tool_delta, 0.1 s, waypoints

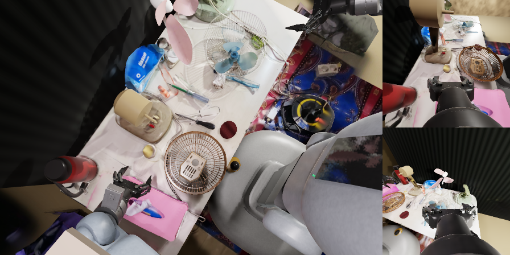R 307 808 500, -79 59 18, 22 1 97, 103. L -180 966 4, 19 84 51, 93 0 -37, 85. Camera 1071, 0 99 16, 100 0 0

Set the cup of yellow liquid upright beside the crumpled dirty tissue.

L503495515496497505495
